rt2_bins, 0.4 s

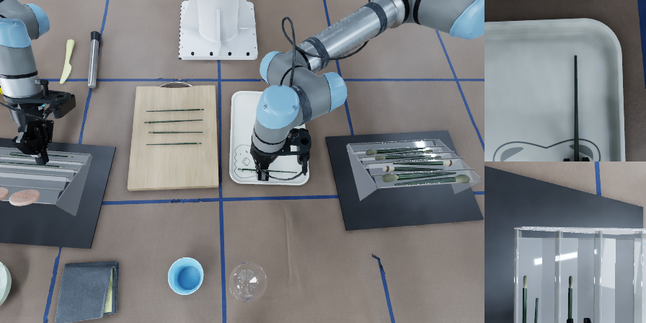R 493 -459 59, 59 -6 -81, 80 -8 59, 13. L 520 100 18, 0 -1 -100, 100 -9 0, 15. Camera 847 -13 808, -40 8 -91, 6 100 6

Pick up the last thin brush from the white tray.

0 126 128 136 128 128 128 229 128 128 128 128 128 128 254
